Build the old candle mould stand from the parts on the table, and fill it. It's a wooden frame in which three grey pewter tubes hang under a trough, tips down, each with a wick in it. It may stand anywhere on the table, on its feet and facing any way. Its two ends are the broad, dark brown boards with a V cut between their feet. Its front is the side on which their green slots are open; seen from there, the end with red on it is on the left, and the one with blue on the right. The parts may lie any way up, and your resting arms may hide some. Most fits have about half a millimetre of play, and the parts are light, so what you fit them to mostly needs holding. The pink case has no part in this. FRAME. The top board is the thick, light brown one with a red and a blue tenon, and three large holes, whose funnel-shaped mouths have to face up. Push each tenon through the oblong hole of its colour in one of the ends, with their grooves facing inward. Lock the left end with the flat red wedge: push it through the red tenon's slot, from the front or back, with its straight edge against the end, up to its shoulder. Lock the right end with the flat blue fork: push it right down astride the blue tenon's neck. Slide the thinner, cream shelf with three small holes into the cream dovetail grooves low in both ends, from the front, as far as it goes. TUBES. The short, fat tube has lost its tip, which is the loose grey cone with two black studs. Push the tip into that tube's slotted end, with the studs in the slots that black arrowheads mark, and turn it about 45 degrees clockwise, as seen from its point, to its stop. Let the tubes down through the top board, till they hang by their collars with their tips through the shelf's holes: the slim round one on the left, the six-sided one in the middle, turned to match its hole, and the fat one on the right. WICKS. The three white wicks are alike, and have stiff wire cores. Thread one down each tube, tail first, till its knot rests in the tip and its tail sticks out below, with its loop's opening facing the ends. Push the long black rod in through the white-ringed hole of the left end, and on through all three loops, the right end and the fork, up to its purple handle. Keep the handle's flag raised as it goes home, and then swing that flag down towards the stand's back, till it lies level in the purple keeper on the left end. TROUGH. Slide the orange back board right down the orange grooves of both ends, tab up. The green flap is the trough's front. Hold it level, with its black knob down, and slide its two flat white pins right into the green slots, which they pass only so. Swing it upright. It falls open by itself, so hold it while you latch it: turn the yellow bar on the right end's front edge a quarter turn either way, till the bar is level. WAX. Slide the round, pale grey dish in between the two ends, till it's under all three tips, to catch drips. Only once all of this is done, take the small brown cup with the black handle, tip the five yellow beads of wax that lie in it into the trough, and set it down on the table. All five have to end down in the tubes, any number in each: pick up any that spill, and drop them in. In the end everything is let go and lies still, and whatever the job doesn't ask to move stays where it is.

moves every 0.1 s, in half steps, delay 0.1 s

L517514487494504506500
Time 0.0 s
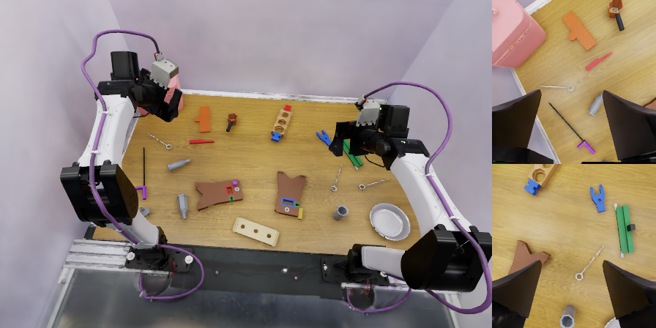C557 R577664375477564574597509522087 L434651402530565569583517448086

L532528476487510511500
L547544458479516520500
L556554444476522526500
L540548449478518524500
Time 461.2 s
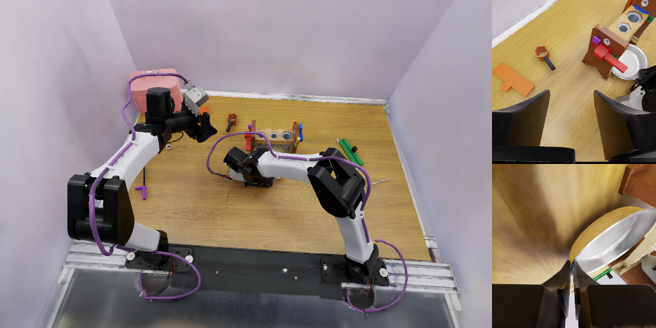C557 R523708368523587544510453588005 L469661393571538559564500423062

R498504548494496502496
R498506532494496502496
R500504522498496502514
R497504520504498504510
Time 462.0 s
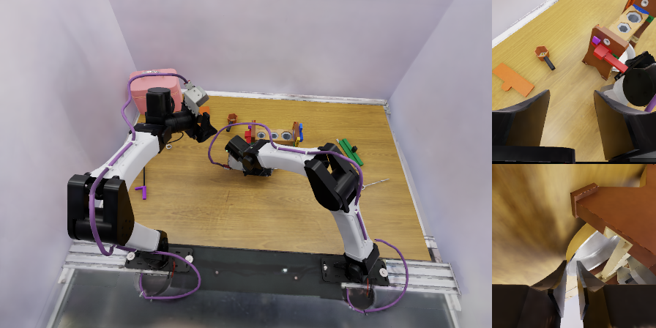C557 R522708381522584549509448585014 L469661393571538559564500423062

R507510520512502499500
R511512517510502499500
R511514509506502500500
R512518503
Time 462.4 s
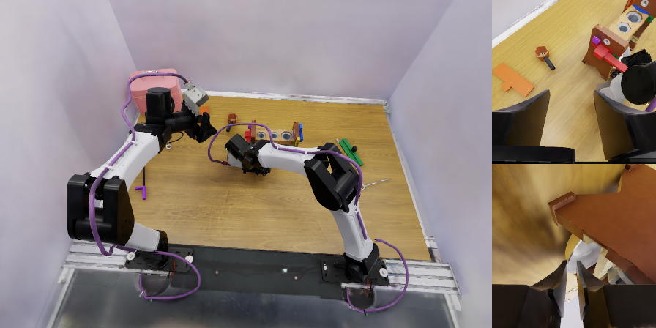C557 R521707384521581555510443581014 L469661393571538559564500423062

R512518497
R512518495
R512520493
R514520493
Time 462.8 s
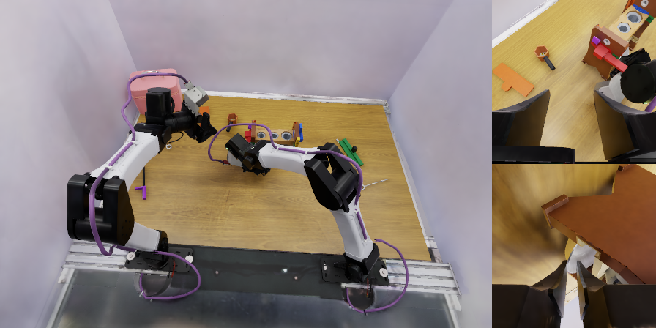C557 R521707386521580557510441580014 L469661393571538559564500423062

R512518493
R508512493
R500506498
R498502498
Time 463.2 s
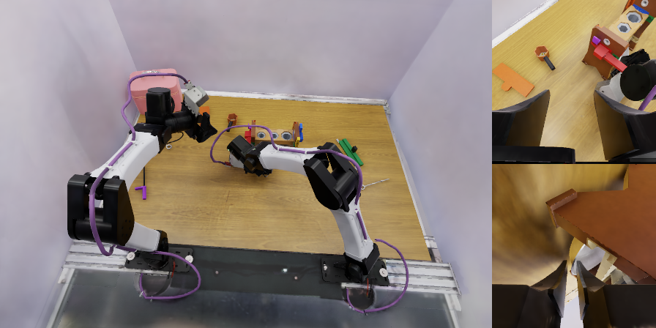C557 R523709385522580556510441580014 L469661393571538559564500423062

R498502498
R498502498
R498502498
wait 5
R496500496502496498500
R494498494504494496500
R493494492506490494500
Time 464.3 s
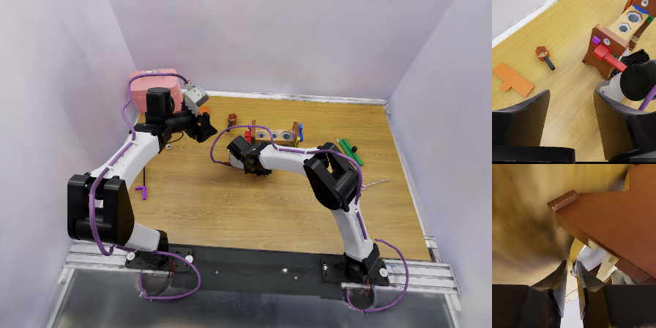C557 R523709385522580555510442581014 L469661393571538559564500423062

R494488494508490493500
R494484494509490491500
R493480490510490493500
R491478489510488493500
